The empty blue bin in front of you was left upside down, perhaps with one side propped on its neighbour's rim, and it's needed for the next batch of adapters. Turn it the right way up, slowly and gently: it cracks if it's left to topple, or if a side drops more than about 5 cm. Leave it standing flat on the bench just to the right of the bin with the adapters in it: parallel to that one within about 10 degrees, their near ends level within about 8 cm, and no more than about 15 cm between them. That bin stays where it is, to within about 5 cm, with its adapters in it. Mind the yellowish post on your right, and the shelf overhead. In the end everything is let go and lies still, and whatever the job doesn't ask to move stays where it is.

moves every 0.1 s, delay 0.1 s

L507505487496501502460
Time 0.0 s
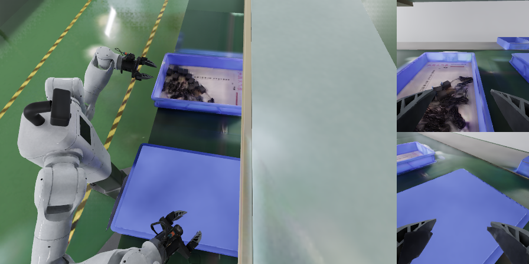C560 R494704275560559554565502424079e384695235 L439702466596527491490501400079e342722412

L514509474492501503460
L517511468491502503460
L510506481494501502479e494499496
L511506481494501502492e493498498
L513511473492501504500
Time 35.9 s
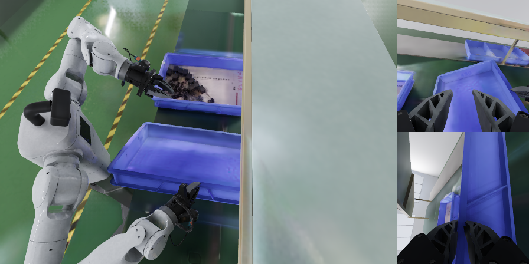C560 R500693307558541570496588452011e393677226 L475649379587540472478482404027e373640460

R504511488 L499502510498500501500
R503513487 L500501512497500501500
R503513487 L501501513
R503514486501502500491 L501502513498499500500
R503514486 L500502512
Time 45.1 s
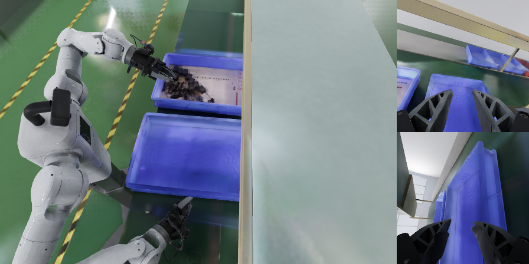C560 R492716297559537572496590457035e380681229 L475651402588535468478469407027e354654462

hold
hold
hold
hold
hold
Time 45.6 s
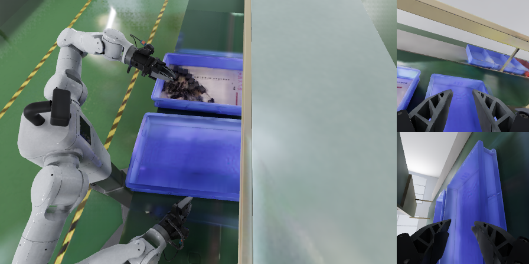C560 R492716297559537572496590457035e380681229 L475651402588535468478469407027e354654462

hold
hold
hold
hold
hold
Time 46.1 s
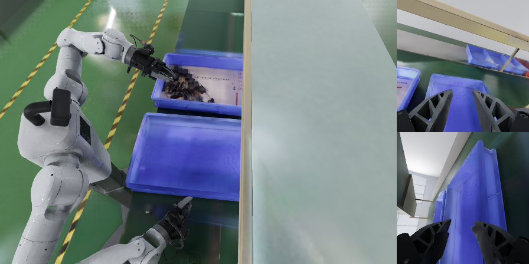C560 R492716297559537572496590457035e380681229 L475651402588535468478469407027e354654462

hold
hold
hold
hold
hold
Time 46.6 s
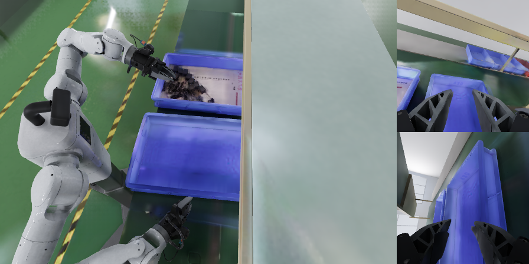C560 R492716297559537572496590457035e380681229 L475651402588535468478469407027e354654462

done
